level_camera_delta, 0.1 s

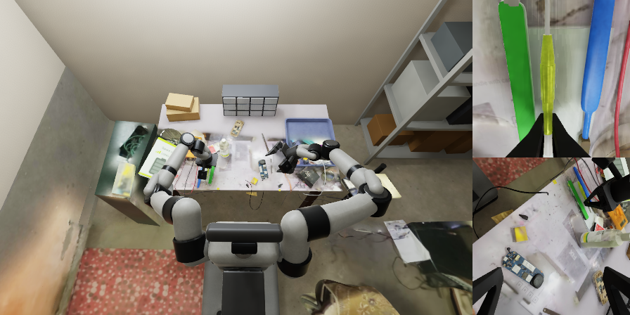R 152 1011 505, -72 69 -3, -58 -57 58, 89. L -155 1183 568, 1 100 -1, -99 1 17, 7. Camera 1205, -1 89 46, 100 1 0

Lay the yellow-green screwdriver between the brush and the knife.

R503499502501500500501 L494499502501498500494
